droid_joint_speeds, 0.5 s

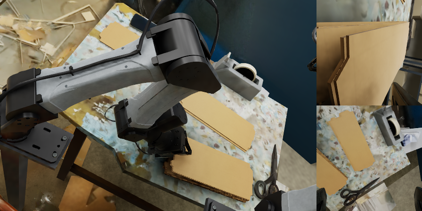R joints 1 94 106 -81 -4 -57, 353 -251 425, 36 8 -93, 81 -52 27, 94. L joints -59 142 38 70 13 -78, 181 -114 54, 21 -81 -55, 8 -54 84, 44. Camera -211 135 726, 59 -16 -79, 28 -88 39

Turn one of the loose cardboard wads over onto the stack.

[0.00, 0.00, 0.00, 0.00, 0.00, 0.00, 0.05, 0.11, -0.31, -0.28, -0.23, 0.04, 0.14, 0.55]
